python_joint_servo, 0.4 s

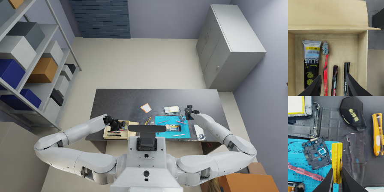R joints -48 -72 77 100 -101 -39 -28, 542 -415 75, 36 3 -93, 8 -100 0, 11. L joints 56 75 -88 -118 20 29 45, 398 240 106, 0 -37 -93, -100 1 -1, 35. Camera -118 12 1424, 55 1 -83, 1 -100 0
right.servo_j([-0.840, -1.263, 1.346, 1.737, -1.770, -0.673, -0.495])
right.gripper.move(0.011)
left.servo_j([0.972, 1.316, -1.541, -2.055, 0.344, 0.505, 0.785])
left.gripper.move(0.035)

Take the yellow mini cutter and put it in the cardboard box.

right.servo_j([-0.807, -1.313, 1.376, 1.872, -1.542, -0.523, -0.352])
right.gripper.move(0.000)
left.servo_j([0.945, 1.305, -1.514, -2.032, 0.468, 0.374, 0.744])
left.gripper.move(0.036)
